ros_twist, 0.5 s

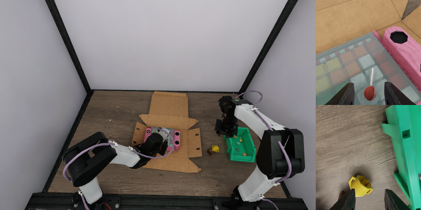R 314 -300 97, 5 -11 -99, -35 -93 9, 27. L 306 10 58, 72 -46 -52, -54 -84 -1, 28. Camera -130 48 804, 68 0 -73, 2 -100 1

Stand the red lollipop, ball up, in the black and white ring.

right_twist: {linear: {x: 0.002, y: -0.080, z: 0.002}, angular: {x: -0.02, y: -0.08, z: -0.72}}
right_gripper: {position: 0.028}
left_twist: {linear: {x: 0.001, y: 0.000, z: 0.001}, angular: {x: 0.00, y: -0.01, z: 0.00}}
left_gripper: {position: 0.028}
